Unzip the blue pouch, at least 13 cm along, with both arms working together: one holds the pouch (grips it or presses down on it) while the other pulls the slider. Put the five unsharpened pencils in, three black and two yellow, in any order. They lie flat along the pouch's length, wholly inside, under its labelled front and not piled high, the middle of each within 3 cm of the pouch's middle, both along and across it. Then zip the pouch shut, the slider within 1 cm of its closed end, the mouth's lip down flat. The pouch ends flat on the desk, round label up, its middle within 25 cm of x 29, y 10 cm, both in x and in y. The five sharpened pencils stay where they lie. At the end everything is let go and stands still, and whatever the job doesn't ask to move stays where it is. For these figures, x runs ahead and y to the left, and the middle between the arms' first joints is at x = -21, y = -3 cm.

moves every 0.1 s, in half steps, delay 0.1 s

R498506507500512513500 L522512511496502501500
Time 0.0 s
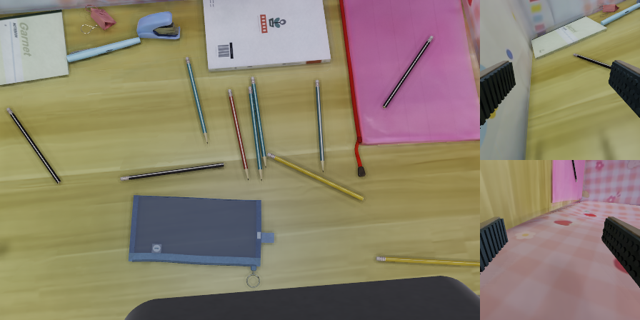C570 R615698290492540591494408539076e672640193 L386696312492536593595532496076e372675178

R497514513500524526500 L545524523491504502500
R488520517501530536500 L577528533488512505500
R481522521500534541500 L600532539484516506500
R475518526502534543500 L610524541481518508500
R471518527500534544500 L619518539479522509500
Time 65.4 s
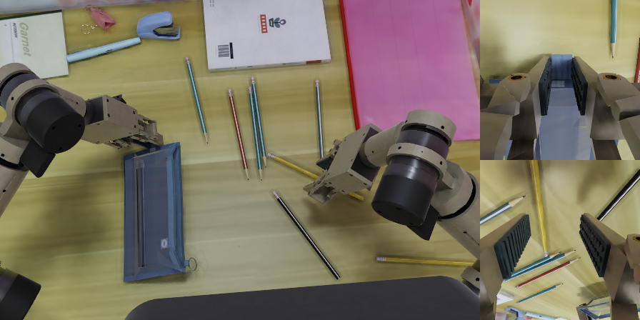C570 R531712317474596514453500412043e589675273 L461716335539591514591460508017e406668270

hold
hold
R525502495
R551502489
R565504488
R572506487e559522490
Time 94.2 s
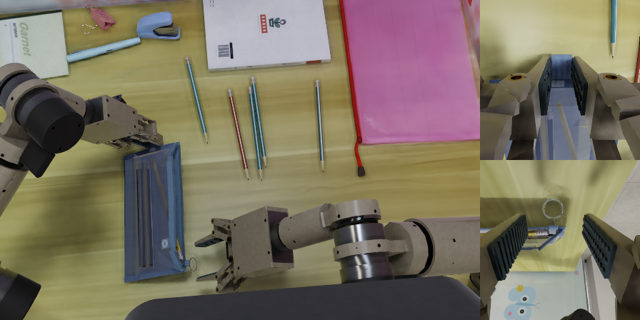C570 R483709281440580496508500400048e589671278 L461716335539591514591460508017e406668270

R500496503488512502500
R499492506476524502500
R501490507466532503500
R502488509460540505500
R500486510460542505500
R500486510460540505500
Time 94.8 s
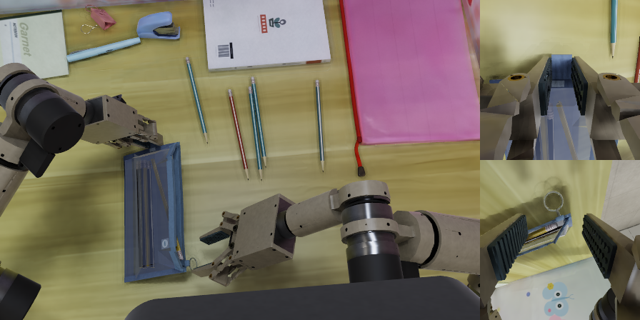C570 R483706283435576491479471406048e590674274 L461716335539591514591460508017e406668270

R500486510460540505500
R500486510459540503500
R499486508459540503494e507510489
R499486508460542505494e509510490
R503488510461542504492
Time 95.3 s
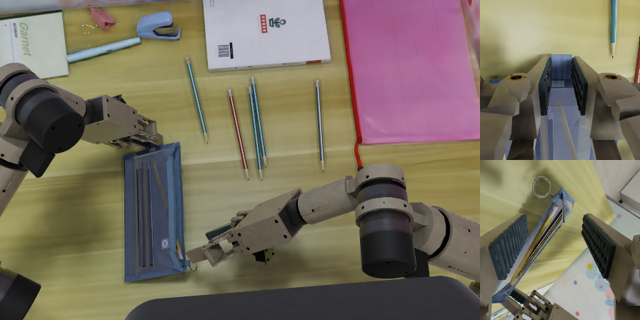C570 R483702286428569490449438440046e590678269 L461716335539591514591460508017e406668270

R502488509459540503495
R496490508460538505493
R494494508464538504495e502510483
R493498504474526503500e507504496
R494502502484514500500
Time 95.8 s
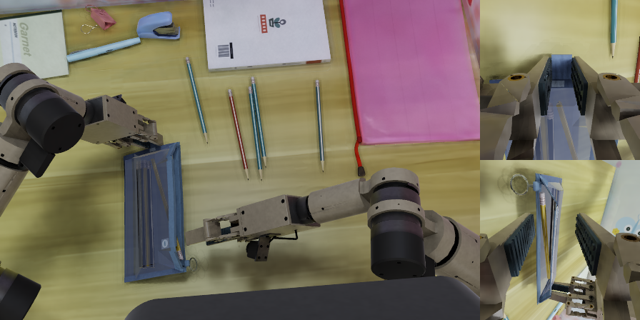C570 R482699288422563494438422488036e590681263 L461716335539591514591460508017e406668270

R480510501492506499500
R466518497
R469518497e499492514
R475516498e504492520
R490510500
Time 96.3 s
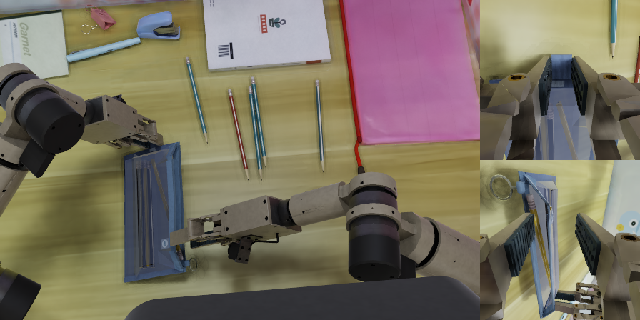C570 R475703288422562493438422495036e589680264 L461716335539591514591460508017e406668270

hold
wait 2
R499502498
R497502500
R496502501
R494502499e511494517
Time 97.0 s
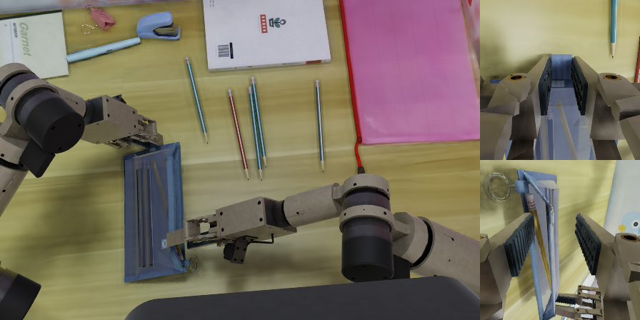C570 R474704288422562493438422495036e589679265 L461716335539591514591460508017e406668270

R496502498e514494520
R498506501
R497504500
hold
R497502500e510494515
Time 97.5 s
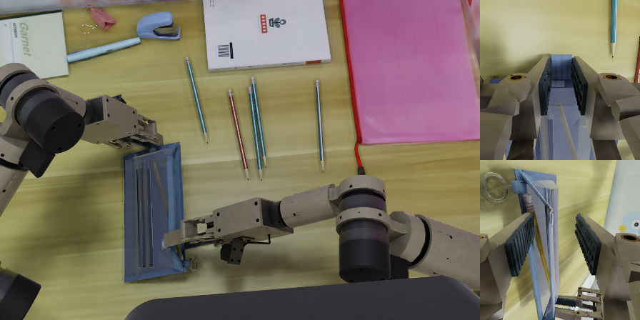C570 R473704288422562493438422495036e590678268 L461716335539591514591460508017e406668270

R494502499e510492518
R497504500
R497504500
R496502501
R496502501
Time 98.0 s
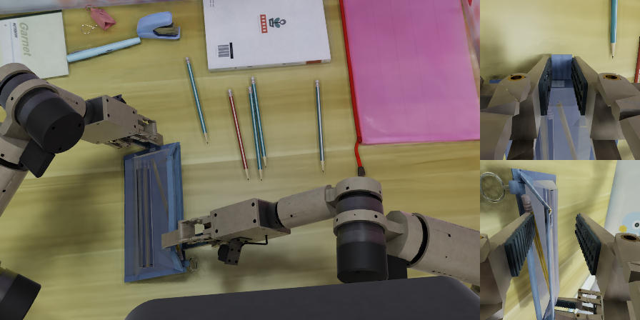C570 R472705288422562493438422495036e590677270 L461716335539591514591460508017e406668270

R496502498e509494514
Re511492517
R498504501
R496502501
R497502500
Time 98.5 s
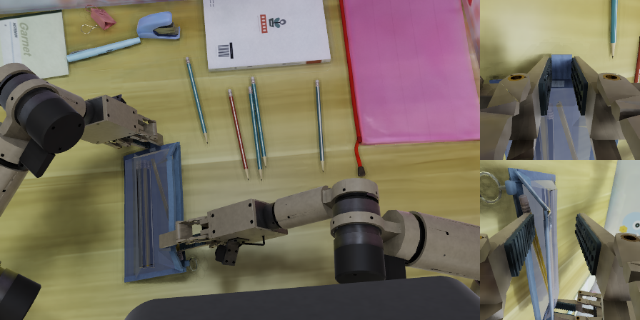C570 R471705288422562493438422495036e591676272 L461716335539591514591460508017e406668270

R497502500
R494502499
R494502499e505494512
R497502500e506492513
R498504501
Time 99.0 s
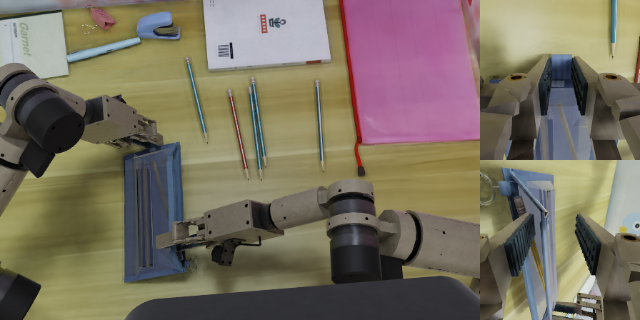C570 R470706288422562493438422495036e591675273 L461716335539591514591460508017e406668270

R497502500
R496502498
R494502499
R496502501
R497502500
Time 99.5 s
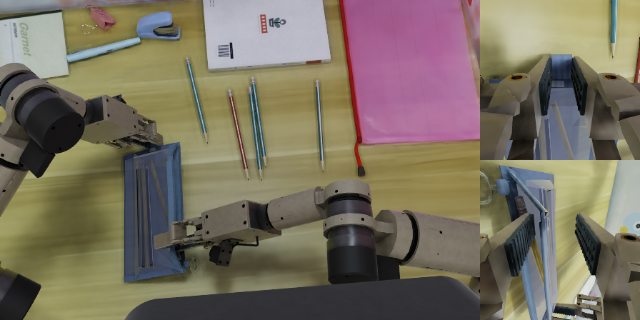C570 R469706288422562493438422495036e590675273 L461716335539591514591460508016e406668270

R496502498
R496502498
R497502500e505494509
R497502500e505494512
R497504500
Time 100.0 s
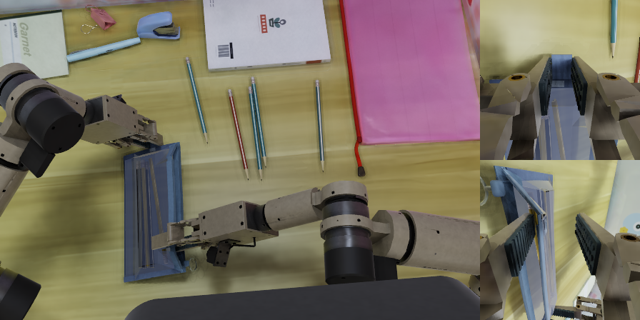C570 R468706287422562493438422495036e590674274 L461716335539591514591460508016e406668270

R496502501
R496502501
R496502498
R496502498
hold
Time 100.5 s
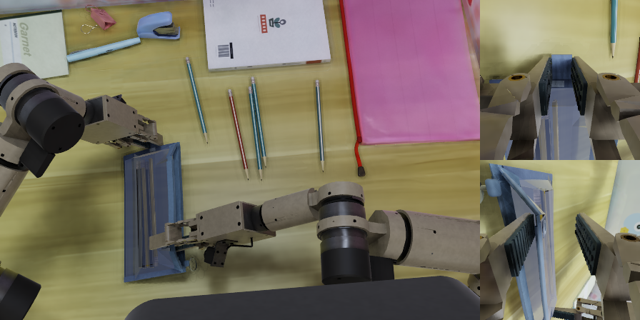C570 R467707287422562493438422495036e590674275 L461716335539591514591460508016e406668270

hold
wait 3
R517492502
R534482503
R541476505
R544474505
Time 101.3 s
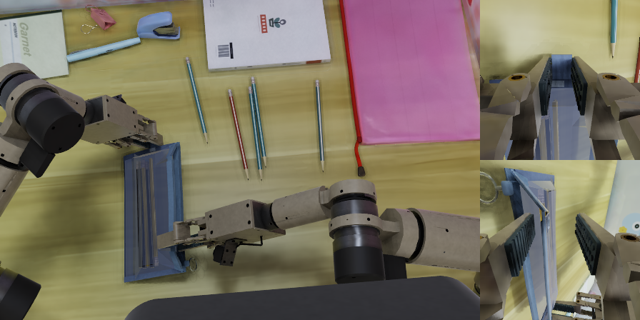C570 R472704288422562493438422495036e593674275 L461716335539591514591460508016e406668270

R542472504
R541472502
R527484501508492501500e516504500
R514496498517484499500e505500503
R508502494529472497500
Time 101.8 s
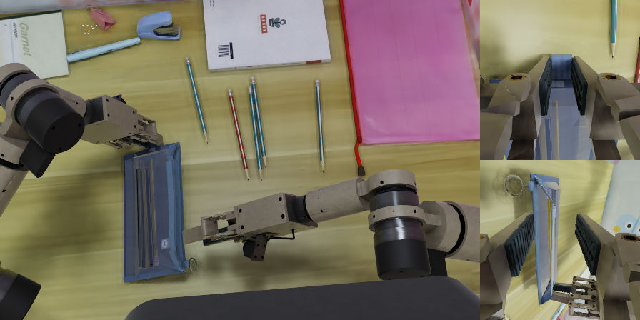C570 R481699288423563493438422488036e600675277 L461716335539591514591460508017e406668270

R508508494539462496500
R505512493541460497500
R504514492543458495500e486488509
R502514490543458495500e480494501
R498514488540458495500
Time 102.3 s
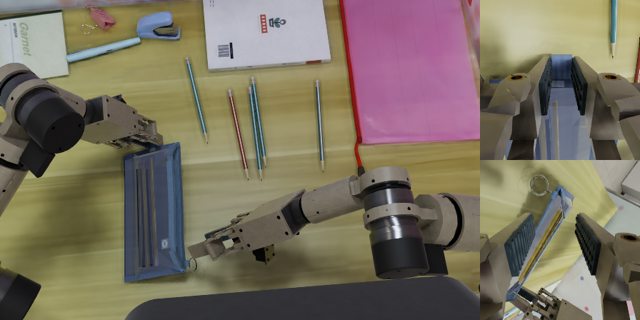C570 R483701286428569490450439439036e599670282 L461716335539591514591460508016e406668270

R500516490542458494505
R498516491541458497505e480496498
R500516490541458497508e477506488
R497514487541458497505
R500514490540460495507
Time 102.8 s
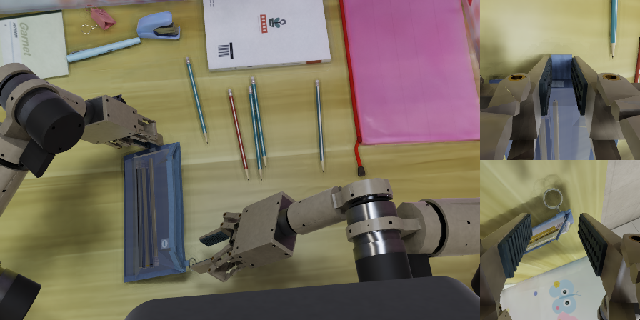C570 R483706283436576491482474405042e594668283 L461716335539591514591460508017e406668270

R501514492539462496505e482502491
R499510493527472498500e485516479
R498506494514484498500
R499502498507494499500
hold
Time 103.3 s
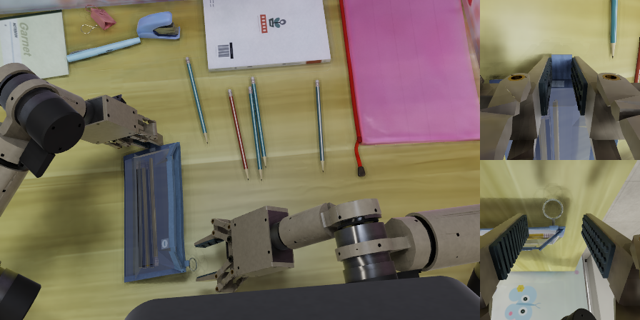C570 R483709281439579495507500400047e591667283 L461716335539591514591460508017e406668270

hold
hold
hold
R500514503500500500491
R498528504500500500491
R491530502500500500491
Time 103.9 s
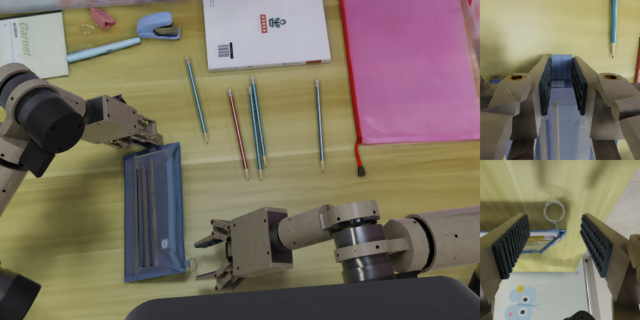C570 R482711281439579496507500400043e591668282 L461716335539591514591460508017e406668270

R486526499e484518472
R486520499e483518473
R487516497
R494508499500500500463
R499502498500498500463
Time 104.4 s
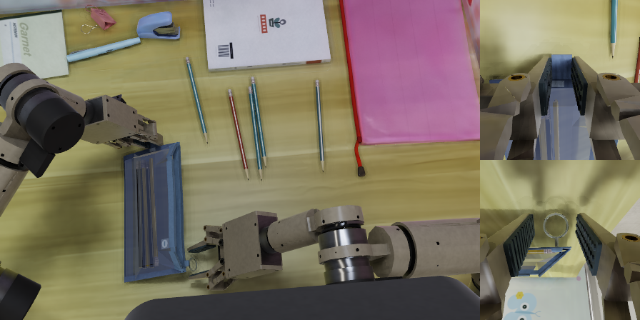C570 R479717281439579496507500400031e589671278 L461716335539591514591460508017e406668270

R500500500500498500476
R501500502500500500479
R500500500500500500479
R500500500500500500479
R499500508 L500500497
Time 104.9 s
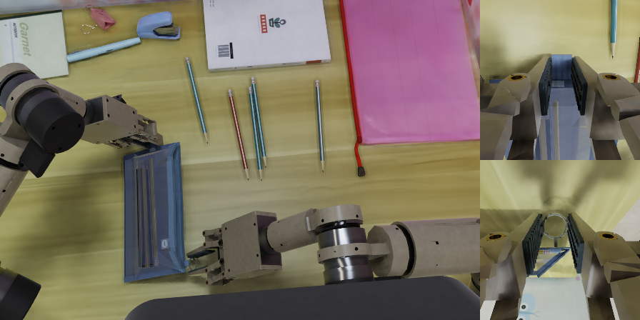C570 R479717281439579495508500400022e589671278 L461716335539591514591460508016e406668270

R500500516 L501500494
R499498527 L501500492
R497498537e490494500 L501498489
R496498539e487494500 L501498489
R496498539 L501500489
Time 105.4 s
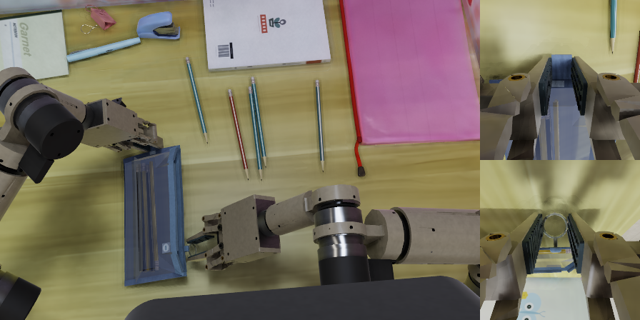C570 R479716288439579495508500400022e588669279 L461715333539591514591460508016e406669269

R497500544 L501500486
R497500544 L501500486
R497500544 L501500489
R497500544e481488503 L501500489
R496498542e480490501 L501500486
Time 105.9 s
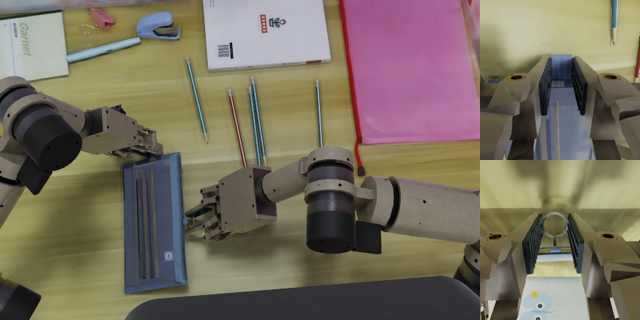C570 R478716300439579495508500400022e586665283 L461715330539591514591460508017e405671267

R495498541 L501500486
R497500544 L503500487
R497500544 L503500487
R496500542 L501500486
R497500544 L500500487
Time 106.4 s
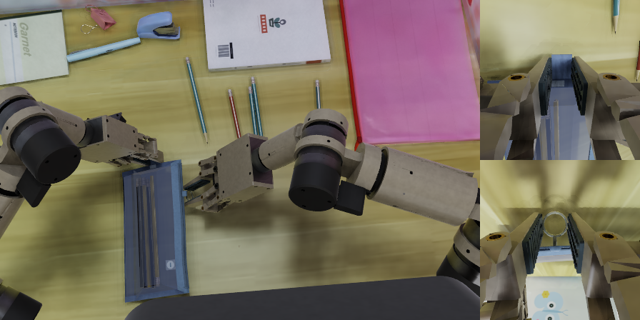C570 R477716311439579495508500400022e581660285 L461715326539591514591460508017e405673265

R498500538 L501500489
R500500534 L502500490
R499500524 L501500494
R499500514 L499500496
R501500507
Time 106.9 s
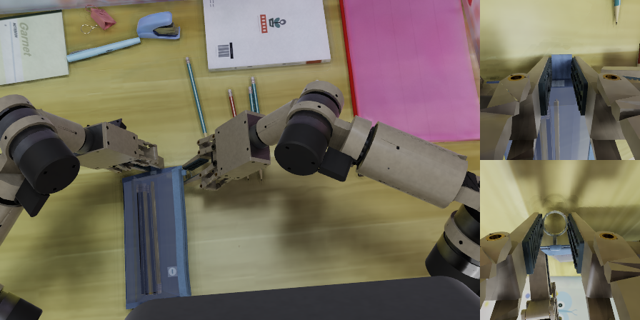C570 R476716320439579495508500400022e577654287 L462715324539591513591460509017e405674264

hold
hold
hold
R501500502502500499507
hold
R503500500500502500514
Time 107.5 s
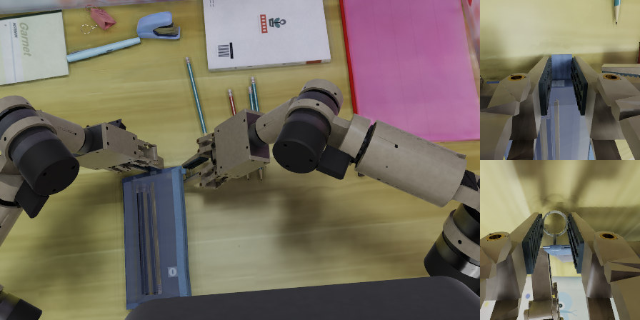C570 R476716320439579495508501400022e576654287 L461715324539591514591460509017e405674263

R503500500500502500513
R508488501500500500510
R517474502
R531458503 L494506499497500513490
R541444505 L486514499498500525490
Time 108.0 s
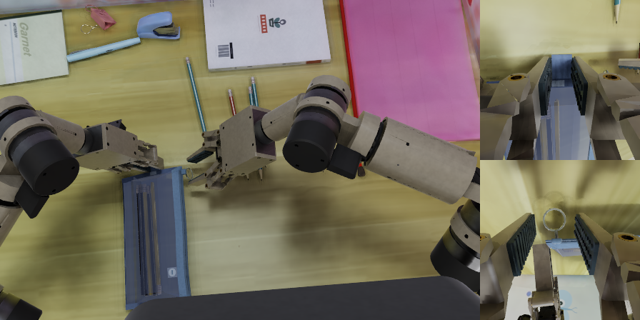C570 R479712320440580496508501400035e580654288 L461716324537592513592462509017e406674264

R538436508 L482514500499500530490
R532430504 L479514499497500528490
R523446502 L482512500499500524490
R513464503 L484512500499500521490
R506482501 L486510499498500520490
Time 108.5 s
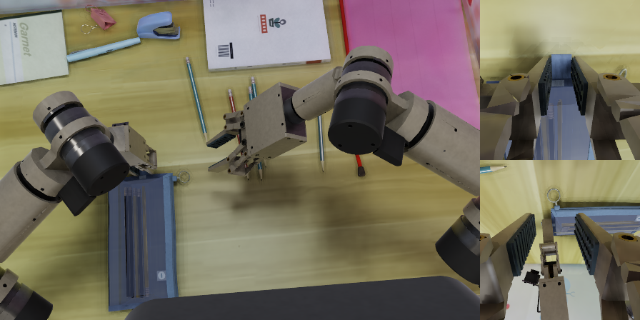C570 R488697321440580496508501400035e585656290 L456720323512599511599487509017e411669268

R500496500 L487510500497500518490e506480516
L490508500499500514490e500484516
L490504500500500510490
L497502500
hold
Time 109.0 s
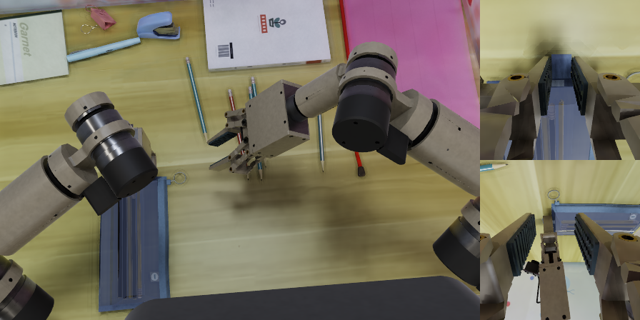C570 R488696321440580496508501400035e584656290 L453722323499600510600500509017e414665271

hold
hold
L498500501500500500514
L498500501500500500511
L500500500500500500508
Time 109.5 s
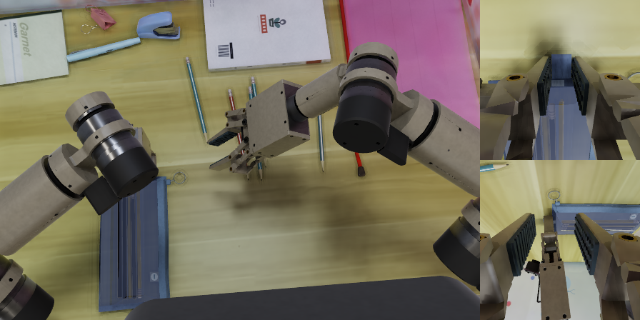C570 R488696321439580496508501400035e584656290 L453722323499600510600500509022e414665271

hold
hold
hold
L500480500500500500507
L500458500500500500507
L501438502500500500522
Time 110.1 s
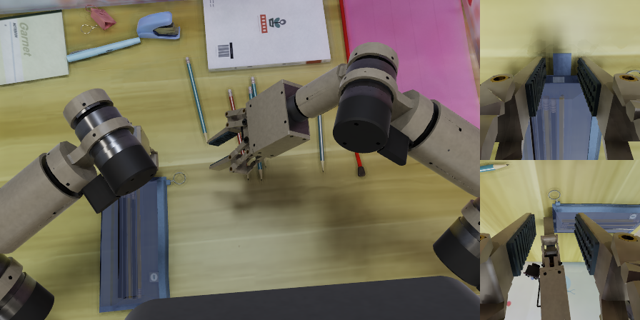C570 R488696321439580496508501400035e584656290 L453719323499600509600500509030e414664272

L501426502500500500519
L503442503502500499519
L501462502502500499509e490476519
L500482500500500500505e490484513
L498496504
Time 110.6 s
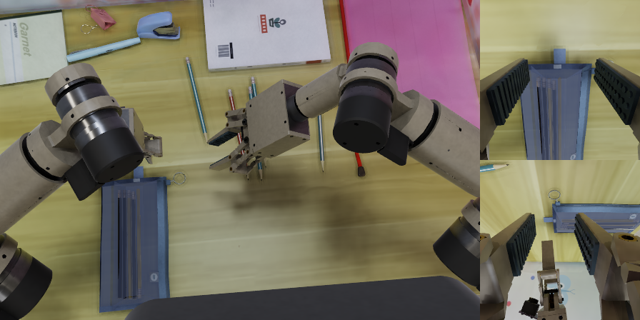C570 R488696321439580496508501400035e584656290 L453705323500600509600500509056e414658277

hold
hold
hold
hold
hold
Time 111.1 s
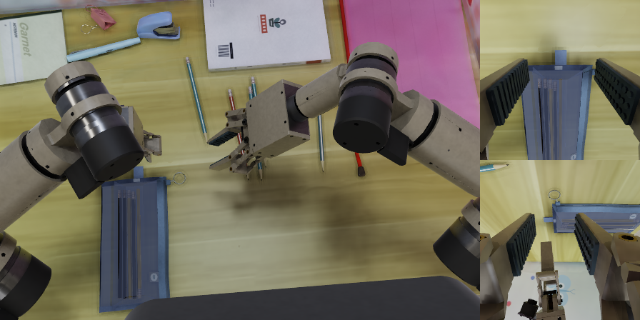C570 R488696321439580496508501400035e584656290 L453705323499600510600500509057e414657277

hold
hold
hold
hold
hold
